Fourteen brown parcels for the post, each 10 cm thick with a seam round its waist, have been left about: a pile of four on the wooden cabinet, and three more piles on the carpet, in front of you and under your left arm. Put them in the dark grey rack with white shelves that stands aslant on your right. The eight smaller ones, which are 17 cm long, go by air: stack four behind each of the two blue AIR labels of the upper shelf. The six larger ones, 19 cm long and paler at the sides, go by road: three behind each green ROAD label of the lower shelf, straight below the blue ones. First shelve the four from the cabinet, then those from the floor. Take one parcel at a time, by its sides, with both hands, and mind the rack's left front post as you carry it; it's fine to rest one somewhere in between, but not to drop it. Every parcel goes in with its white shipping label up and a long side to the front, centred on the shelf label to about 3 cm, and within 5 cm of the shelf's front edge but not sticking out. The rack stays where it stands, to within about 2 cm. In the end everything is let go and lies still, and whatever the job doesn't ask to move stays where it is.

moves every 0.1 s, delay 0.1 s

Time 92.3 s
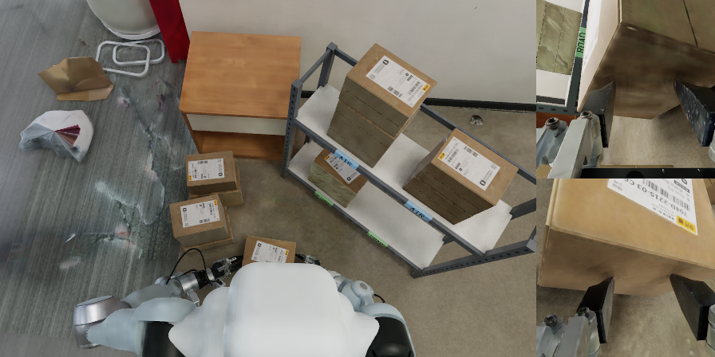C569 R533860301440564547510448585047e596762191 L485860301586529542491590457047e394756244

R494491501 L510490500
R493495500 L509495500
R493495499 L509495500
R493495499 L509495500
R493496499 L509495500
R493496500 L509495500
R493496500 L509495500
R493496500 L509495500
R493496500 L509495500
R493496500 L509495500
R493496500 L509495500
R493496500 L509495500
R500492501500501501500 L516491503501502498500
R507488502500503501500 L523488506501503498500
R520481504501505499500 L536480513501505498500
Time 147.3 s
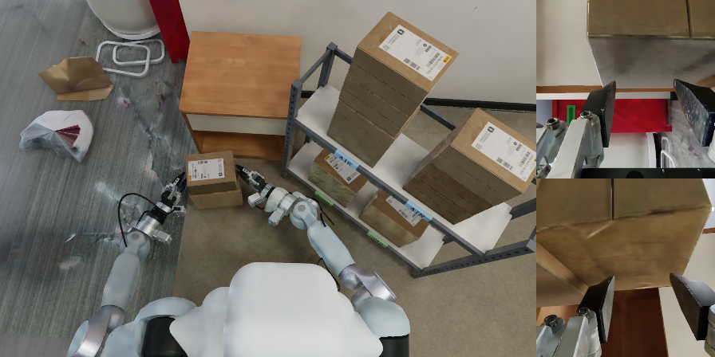C569 R477814379422507562498400508047e583780259 L433815372547510587501599488047e398759228

R492501499 L510499502
R490500498 L512498502
R491494497e505497507 L511492500
R492488496e509496507 L510486499
R492480495501497500500 L509479498
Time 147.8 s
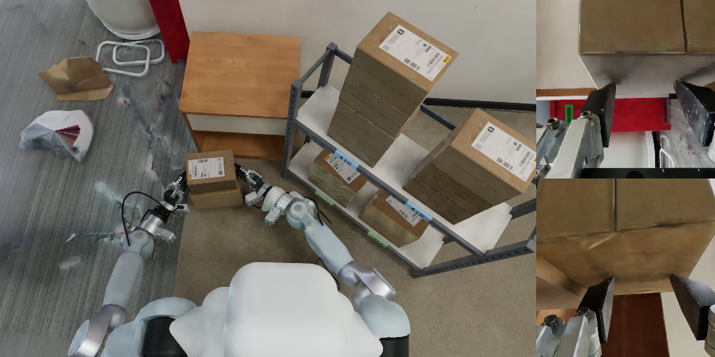C569 R476814380423508564497400509047e583779261 L434815373546512588500599487047e398759228

R492475495 L508475499
R492482495 L508482499
R493490495 L509491499
R493497495 L509496498
R493497495 L509497498
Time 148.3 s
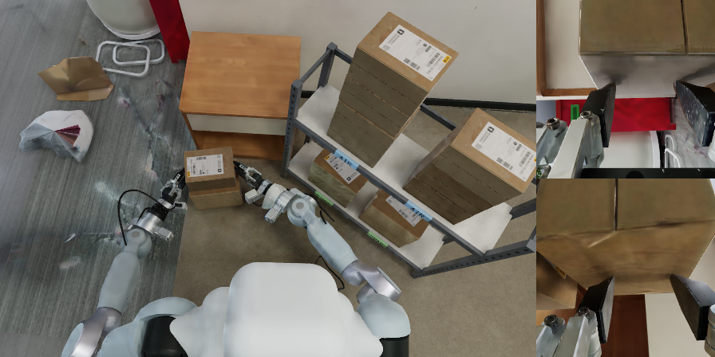C569 R476808380423508563496400508047e587778261 L434809373546511588500599488047e395756227

R493497495 L509497498
R493497495 L509496498
R493497495 L509496498
R493497495 L509496499
R493497495 L509496499
R493497495 L509496499
R493497495 L509496499
R493497495 L509496499
R493497495 L509496499
R499490494 L514489499500504499500
R504483492 L520483499500505499500
R514470490500500502500 L530469499501508499500
R521462488 L536461498501509499500
R528450486501501502500 L544450498502511499500
R533444485501502502500 L549445497502513498500
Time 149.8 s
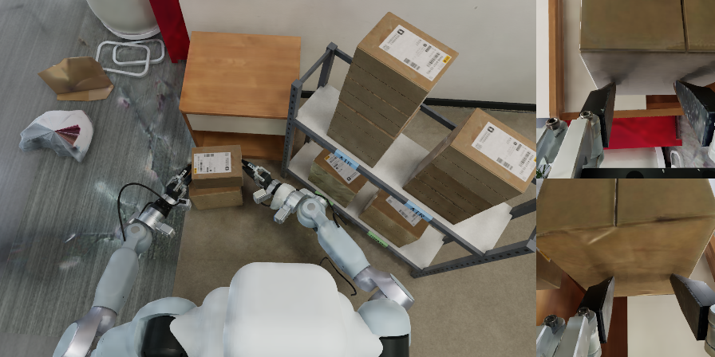C569 R484800378423509564497401510047e594776257 L442800373552512585498599486047e393753227

R534441483 L550442496501514498500
R533440483502501502500e538482482 L550441496501513499500
R533440483 L550440494502513499500
R532440481501501502500 L549440492502513499500
R532440481 L549440491502512499500
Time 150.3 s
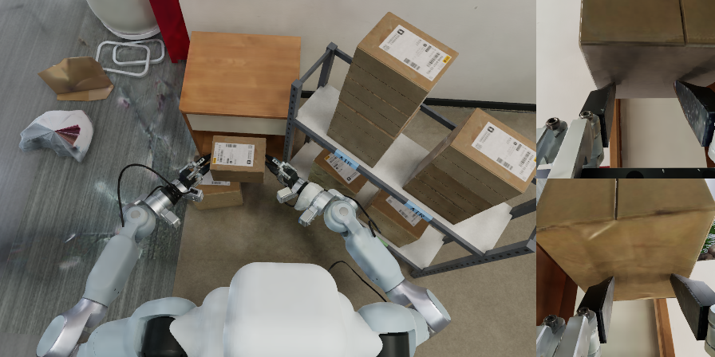C569 R507772371427508568498401510047e615766246 L465773372568512572497599486047e386745232

R531440480 L549439490502512499500
R530440480 L548439487502512498500
R530440479 L547440485502511498500
R529441478 L547441483502511499500
R529442478502499501500e528459479 L547440482502511499500
